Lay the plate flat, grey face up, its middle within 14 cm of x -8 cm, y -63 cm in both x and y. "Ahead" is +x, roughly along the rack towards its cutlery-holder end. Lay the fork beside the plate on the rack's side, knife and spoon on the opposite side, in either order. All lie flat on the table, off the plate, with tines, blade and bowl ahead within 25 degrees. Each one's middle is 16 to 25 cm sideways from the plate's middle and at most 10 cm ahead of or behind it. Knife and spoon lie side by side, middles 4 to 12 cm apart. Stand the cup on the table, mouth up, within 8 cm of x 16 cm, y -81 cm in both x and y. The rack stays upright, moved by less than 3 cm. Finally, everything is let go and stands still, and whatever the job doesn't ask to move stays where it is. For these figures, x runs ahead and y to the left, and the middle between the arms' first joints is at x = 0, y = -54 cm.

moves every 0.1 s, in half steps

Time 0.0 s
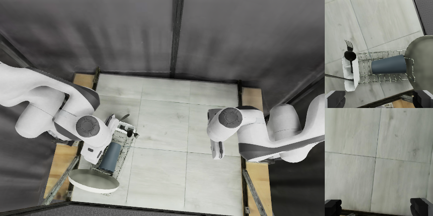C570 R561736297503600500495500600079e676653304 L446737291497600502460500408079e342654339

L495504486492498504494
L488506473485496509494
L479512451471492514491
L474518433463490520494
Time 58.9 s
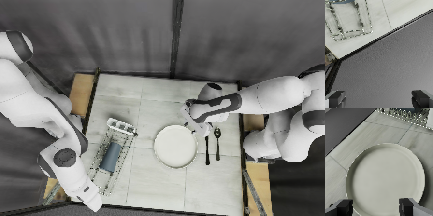C570 R543779317470583453446526580052e626648309 L427743231498587450585475453076e372649344

R422478495511536481500
R436484500509528483500
R426482496511530483500
R418484497513536479500
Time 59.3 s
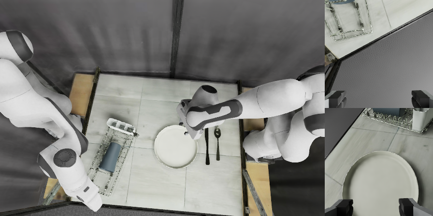C570 R533774316469587461464527589052e625648307 L427743231498587450585475453076e372649344

R432492500511528483500
R422496497511532481500
R414498497513536477500
R430504502511528481500
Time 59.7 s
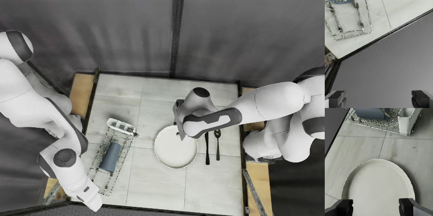C570 R524769314471591469482526595052e623649305 L427743231498587450585475453076e372649344

R418504499513532481500
R412504497513536479500
R398504496515544475500
R389504493515546475500
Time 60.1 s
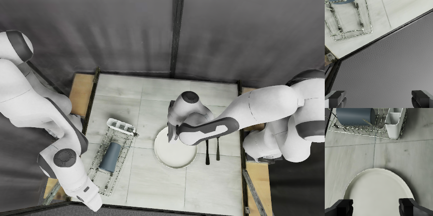C570 R513766312475594479504523597052e617651303 L427743231498587450585475453076e372649344

R385508493514548473500
R386512497514548471500
R386512501514550471500
R384512503514550471500
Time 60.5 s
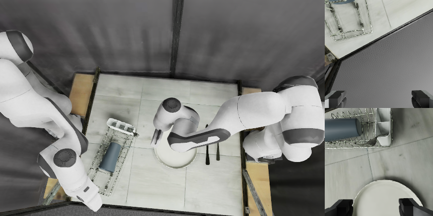C570 R499764309482598488531517594052e608654299 L427743231498587450585475453076e372649344

R384512503514548469496
R390512505514544471500
R410516507515534477500
R420518509515528479500
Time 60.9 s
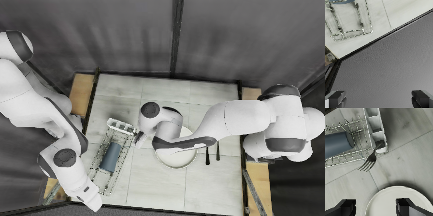C570 R488762307490599493550511586045e599660295 L427743231498587450585475453076e372649344

R430518510513524481500
R438516510513522483500
R445516511511518485500
R453516511511514485500
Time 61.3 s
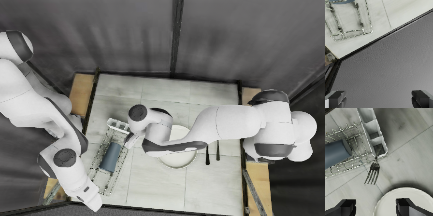C570 R480762307497600497562505579045e592665293 L427743231498587450585475453076e372649344

R461516510511512487500
R463516512511510487500
R467516512509510489500
R467516512509510489500
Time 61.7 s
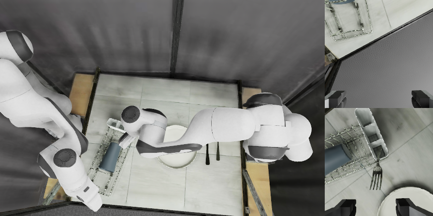C570 R477762306500600498566502575045e588668292 L427743231498587450585475453076e372649344

R469518512509510489500
R475518512509506489500
R481520513508502492500
R485520515508500494500
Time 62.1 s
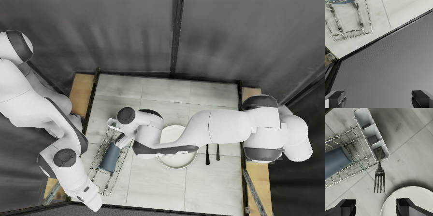C570 R474762306502600499569499572045e586671291 L427743231498587450585475453076e372649344

R489518515508500494500
R491518517506500494500
R491516515506500494500
R491516513506498496500
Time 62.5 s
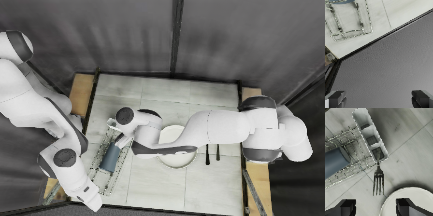C570 R474763307503600501569497572045e585672291 L427743231498587450585475453076e372649344

R493512510
R494508506
R498502502
hold
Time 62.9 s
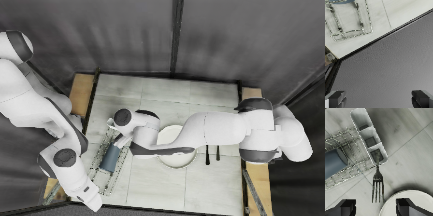C570 R473765308504600503568495573045e583674290 L427743231498587450585475453076e372649344

R502494500
R502494500
R504496500
R504498498
R506498498
R506498498
R506498498
R506498498
R506498498
R506498498
R506498498
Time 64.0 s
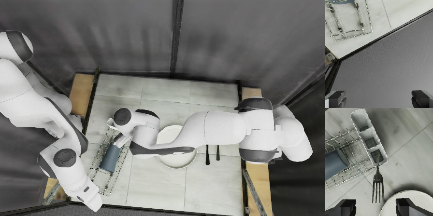C570 R472764308504600503569495573045e583674291 L427743231498587450585475453076e372649344

R506500498
R504500498
hold
hold
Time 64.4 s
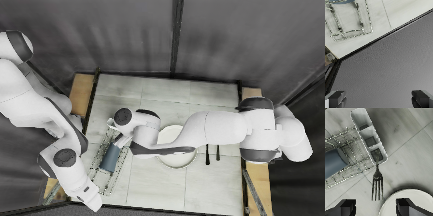C570 R473764307504600503568495573045e583673291 L427743231498587450585475453076e372649344

hold
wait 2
R498528502
R498552504500496498500
R496578506
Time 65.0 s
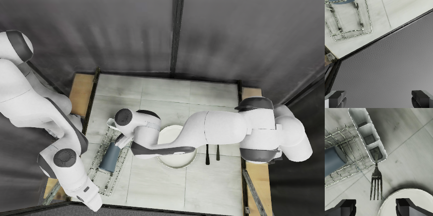C570 R474765307505600502568495573045e583673291 L427743231498587450585475453076e372649344

R492594508
R487598511
R487596509
R484568505
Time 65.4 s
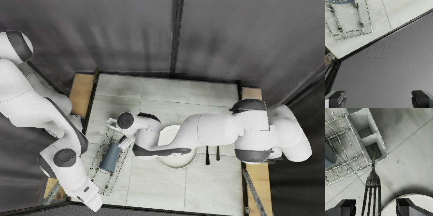C570 R475778308507600503567493574045e580677291 L427743231498587450585475453076e372649344

R482542503
R482520501
R482508501
R482506499496498502460
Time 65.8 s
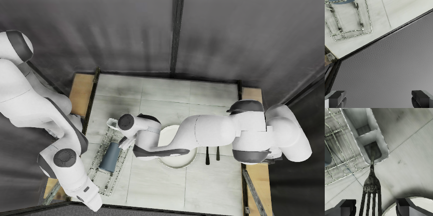C570 R475781309507600504567492574039e579679291 L427743231498587450585475453076e372649344

R484504499496498502460
R486504499498498502468
R488502499500500502477
R490502499500500502477
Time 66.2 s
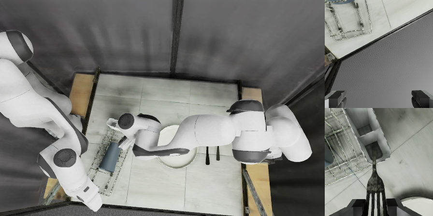C570 R475781308507600502567494574023e579679291 L427743231498587450585475453076e372649344

R490500499500500502477
R492500496
R492498496
R499482488
R507466482
R516436471
R528410464
R542388461
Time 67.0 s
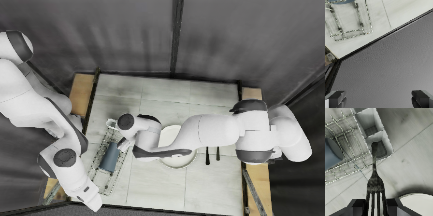C570 R474776305505600501566496575023e581677290 L427743231498587450585475453076e372649344

R554374463
R554384469504504496490
R554400473504504496490
R543438483504504496490
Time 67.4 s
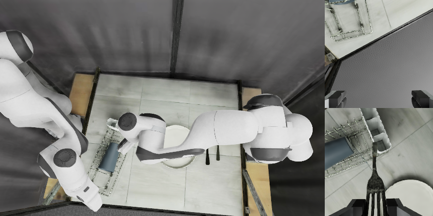C570 R478757299504600500565497576023e589667291 L427743231498587450585475453076e372649344

R536470494506506496490
R526494502506506496490
R522504507506506494490
R518504507506506496490
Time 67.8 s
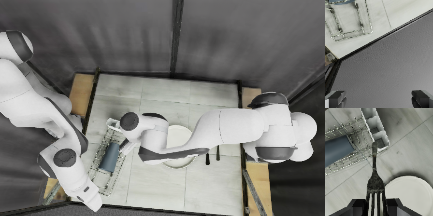C570 R481755299504600500565497576023e592665291 L427743231498587450585475453076e372649344

R516500505506504496490
R512498503506504498490
R510496499
R506496500
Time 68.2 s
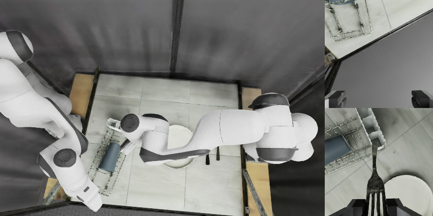C570 R482756299505600503567494574023e592665290 L427743231498587450585475453076e372649344

R504496500
hold
hold
hold
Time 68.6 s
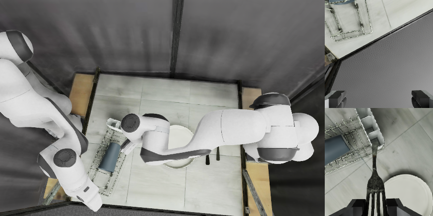C570 R483755299506600503567494574023e594664290 L427743231498587450585475453076e372649344

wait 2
R506476492498492502490
R515452483496484506490
R523438481493470512490
R529434480489458517490
R524464495487450521490
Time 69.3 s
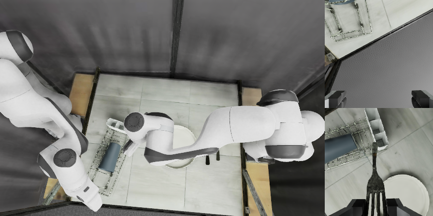C570 R484747297501600501558499582023e598660292 L427743231498587450585475453076e372649344

R516496507487448523490
R509530517487446525490
R501550524485446525490
R496556526485446525490
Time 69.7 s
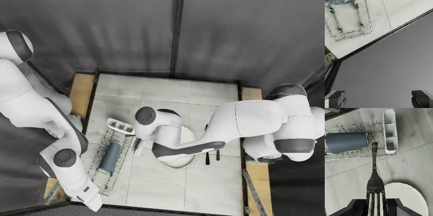C570 R486748299492600496538506592023e603657295 L427743231498587450585475453076e372649344

R494554528485446525490
R490550527486446527490
R488548527486446527490
R486548527486448527490
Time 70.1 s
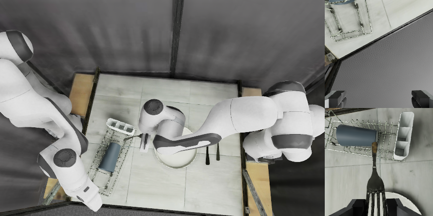C570 R487756303484598486511515598023e602657297 L427743231498587450585475453076e372649344

R484552529488448529490
R482554531488448529490
R480558533490448529490
R478560533490448529490
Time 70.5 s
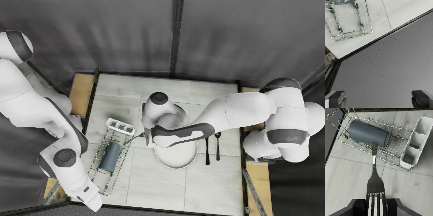C570 R487763308478594473480523595023e600659301 L427743231498587450585475453076e372649344

R478560533490450529490
R476560534490450529490
R474558534490450529490
R472556532488448529490
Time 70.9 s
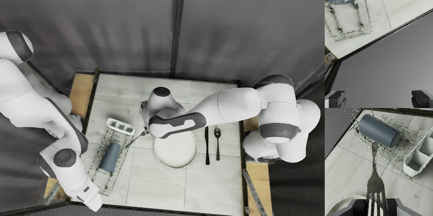C570 R488771312476590463454523586023e596662306 L427743231498587450585475453076e372649344

R468556530486448527490
R466556530486448527490
R466556532484448527490
R466558532484448527490
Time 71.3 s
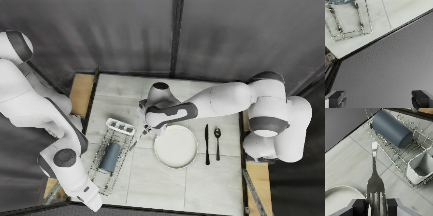C570 R488777316478586454434521572023e591665311 L427743231498587450585475453076e372649344

R464558532484450529490
R464558532484450529490
R464558532482450529490
R464558532482450529490
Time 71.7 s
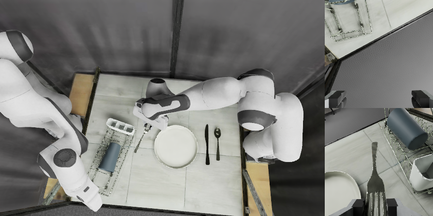C570 R488785321483580443414517548023e585672318 L427743231498587450585475453076e372649344

R464558534482450529490
R464560534482448529490
R466560536484448529490
R466572534486454527490
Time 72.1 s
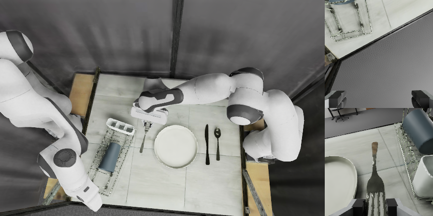C570 R487792325490575434403509524023e580680324 L427743231498587450585475453076e372649344

R468576530487462525490
R469570522487472519490
R471564516489480515490
R473554512491488513490
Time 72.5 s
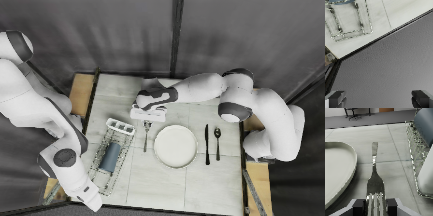C570 R486801327495572431401504511023e576689328 L427743231498587450585475453076e372649344

R473546510493492510490
R477538509494494508490
R477534509494496508490
R479530509494496508490
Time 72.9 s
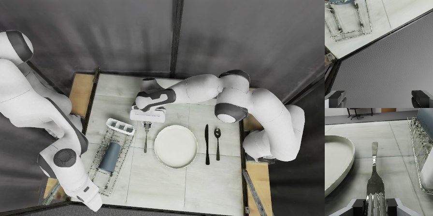C570 R486806327496572430400504509023e574693329 L427743231498587450585475453076e372649344

R479530509494498508490
R481530509494498508490
R481530509494498508490
R481524509494498508490
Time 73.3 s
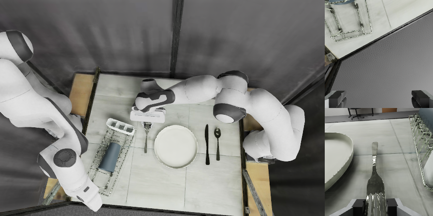C570 R486809327497571430400504508023e573695330 L427743231498587450585475453076e372649344

R481520511494500508490
R481514511494500508490
R481512511494500508490
R481510509494500508516
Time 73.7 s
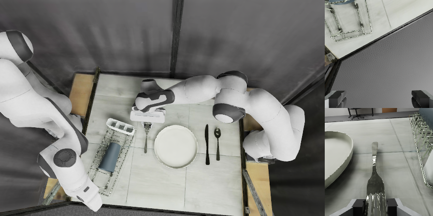C570 R485809327497571430400503508023e573696330 L427743231498587450585475453076e372649344

R481512509496500508516
R485512509496500506516
R488510507
R492508502
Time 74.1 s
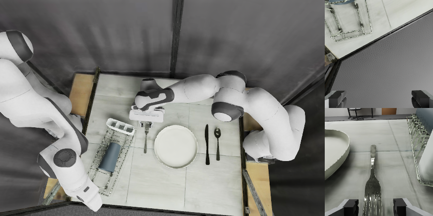C570 R484810328495570429400501508039e573698332 L427743231498587450585475453076e372649344

R496502500
hold
R500496496
R502496498
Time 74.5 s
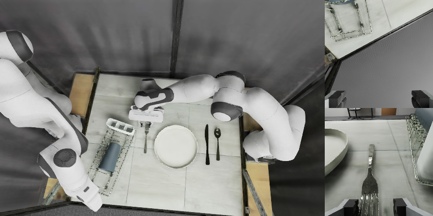C570 R483811328494569428400500508039e573699332 L427743231498587450585475453076e372649344

R504496498
R504498500
R504498500
R504498500
R504498500
R504498500
R504498500
R504498500
R504498500
R504498498
R504498498
R504498500
R504498500
R504498500
R504498500
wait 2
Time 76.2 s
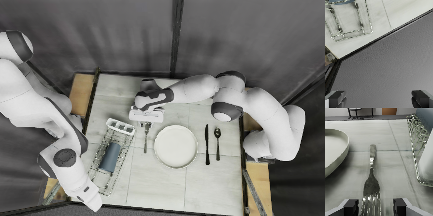C570 R483811328495570428400500508039e573699332 L427743231498587450585475453076e372649344

hold
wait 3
R499476512
R499452522
R515430513504500500500
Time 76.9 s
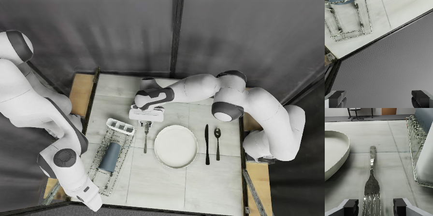C570 R483809329495570429400501508039e573698332 L427743231498587450585475453076e372649344

R530414500506500500500
R541418485508500500500
R554430463510500499508
R563446446514500499508
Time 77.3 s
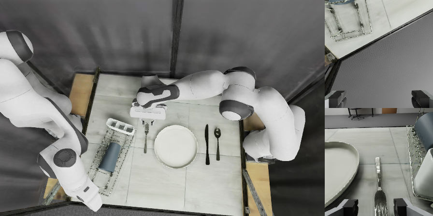C570 R486797328495571430400501508040e578687330 L427743231498587450585475453076e372649344

R568460432516500499507
R553476445514500501500
R553476445514500501507
R553474445514502501507
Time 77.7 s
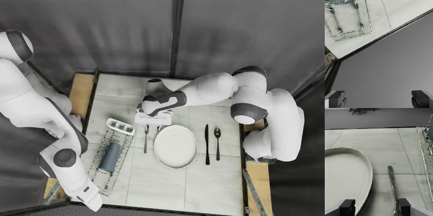C570 R495792319497576435400501506049e584676323 L427743231498587450585475453076e372649344

R559468440516504501505
R543474453512504503500
R545470447512502503507
R549468443514502503507
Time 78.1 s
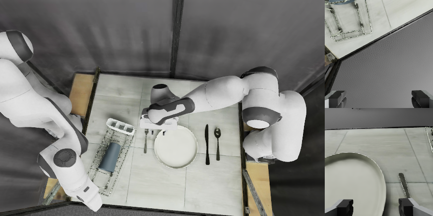C570 R502788311498580440400502506054e590668317 L427743231498587450585475453076e372649344

R554466435514504503506
R541472447512504503500
R543468445512504503508 L503506516506498502500
R545466443514504503508 L508514530512496501500
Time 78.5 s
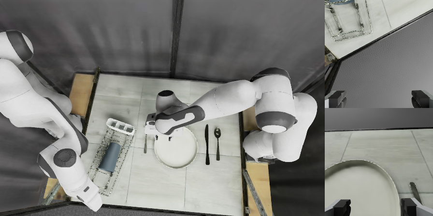C570 R509784303498583444400502507060e596662312 L427743231498587451585475453076e372649344

R552464437514502503505 L513520545518494503500
R539472452512502503500 L510516539516496503500
R543470447514502503507 L511520553522492503500
R545468447514502503507 L512524565528490504500e456500495
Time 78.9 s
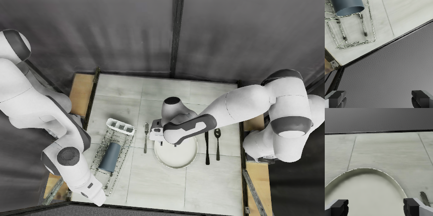C570 R515780296498585448400502507063e603657308 L429746236498589455586478453076e370649344

R550466439516502503505 L515532581534488504500e449500491
R539474454514500503500 L512524565528488502500
R541470449514500503507 L514526569530488502500
R545468447516500503507 L512532573532486504500
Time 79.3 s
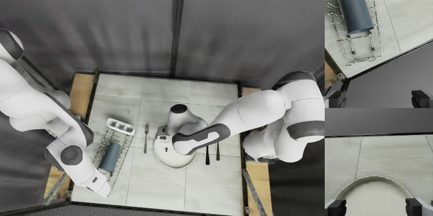C570 R523776287499588453400502507070e612652304 L431751247498595468588486454076e365649342

R551466441518500503506 L515538585538486504500
R537472454514500505500 L512528567530488502500
R539470450514500505506 L514534569530488502500
R541468449514502505506 L516540573532486504500
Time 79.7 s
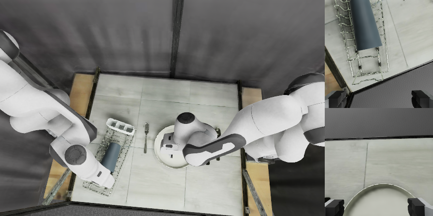C570 R530772279499591459400502507074e621650300 L433756256498598481590493457076e363649340

R547466443516502503505 L519550583538484504500
R537472454514500505500 L518542567532486504500
R539468450514500505500 L518546567534486502500
R541468447516500505500 L520552569534486504500
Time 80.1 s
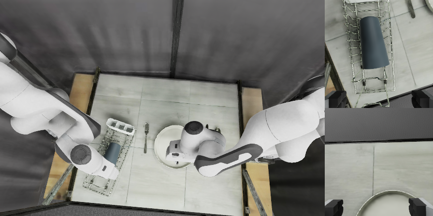C570 R536768272500593463400502507075e628648298 L435762265497600492592499460076e363648338

R545464441516500505500 L521560577538486504500
R535470452514500505500 L518550563532488504500
R539468448514500505500 L520554565532488504500
R541466445514502505500 L520558567534488502500
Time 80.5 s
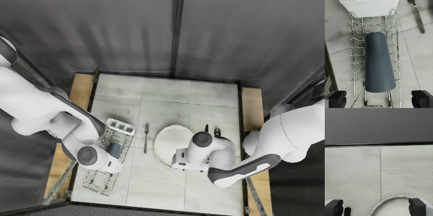C570 R544764263500595470400502507075e638647296 L437770275496600506593506465076e366647332

R548464437516500503500 L523566575538486502500
R537470450512500503500 L517552557530488502500
R539470450512500503500 L517546545526490502500
R535470456510500503500 L516536533520492501500
